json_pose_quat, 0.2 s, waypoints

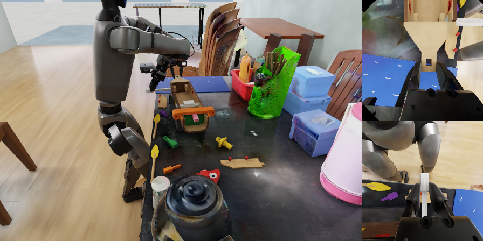R 125 54 78, -45 11 -88, 24 97 0, 16. L 282 118 94, -10 -48 -87, -98 22 0, 28. Camera -124 -886 519, 33 78 -54, 92 -39 0
{"right": {"position": [0.125, 0.054, 0.078], "rotation": [0.238, -0.118, -0.964, -0.030], "gripper": 0.016}, "left": {"position": [0.282, 0.118, 0.094], "rotation": [0.196, 0.604, -0.756, 0.159], "gripper": 0.028}}

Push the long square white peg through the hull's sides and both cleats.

{"right": {"position": [0.132, 0.052, 0.079], "rotation": [0.235, -0.117, -0.965, -0.029], "gripper": 0.000}, "left": {"gripper": 0.000}}
